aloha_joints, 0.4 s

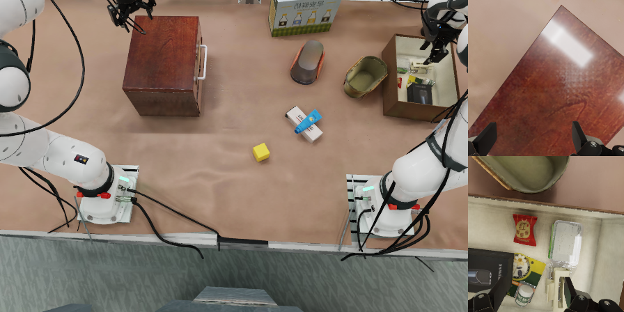R joints 13 17 -33 -119 13 132 -117, 545 -709 149, -1 1 -100, 100 -2 -1, 71. L joints -16 -8 0 -120 -2 110 -54, 488 382 331, 0 0 -100, 63 -77 0, 88. Camera -248 27 1080, 34 2 -94, 4 -100 0
[-0.271, -0.140, 0.003, -2.090, -0.030, 1.914, -0.945, 0.99, 0.231, 0.301, -0.572, -2.075, 0.235, 2.311, -2.035, 0.80]

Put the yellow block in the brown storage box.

[-0.271, -0.140, 0.003, -2.090, -0.030, 1.914, -0.945, 1.00, 0.340, 0.099, -0.582, -2.285, 0.082, 2.374, -1.883, 0.93]
